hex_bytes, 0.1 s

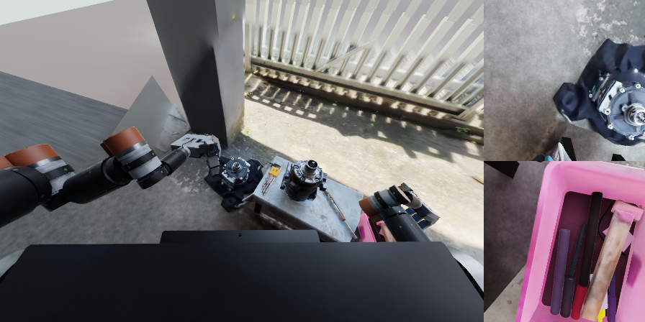R 698 763 282, -46 88 -13, -79 -34 51, 113, tips -102 -42 147, -144 -175 141, -117 -195 138, -88 -211 135. L -121 547 390, 4 95 -32, -32 31 89, 110, tips -103 46 145, -138 176 141, -109 192 140, -76 202 139. Base. Camera 947, 0 79 61, 100 0 0

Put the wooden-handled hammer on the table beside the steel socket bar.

8287C18118287F18102ED800800800800800800800800800800800800800800800800800800398800800800800800800800800800800800800800800805
